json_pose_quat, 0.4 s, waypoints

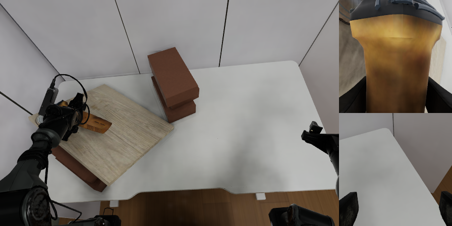R 220 -400 267, 76 -33 -56, -40 -92 0, 85. L 371 394 195, 46 30 -84, 86 -38 34, 56. Camera -4 -1 859, 47 7 -88, -4 -99 -10
{"right": {"position": [0.220, -0.400, 0.267], "rotation": [0.096, 0.865, -0.181, 0.458], "gripper": 0.085}, "left": {"position": [0.371, 0.394, 0.195], "rotation": [0.014, 0.780, 0.556, 0.286], "gripper": 0.056}}

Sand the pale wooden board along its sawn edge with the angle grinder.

{"right": {"rotation": [0.096, 0.865, -0.181, 0.457]}, "left": {"position": [0.319, 0.351, 0.185], "rotation": [0.016, 0.797, 0.553, 0.241], "gripper": 0.015}}
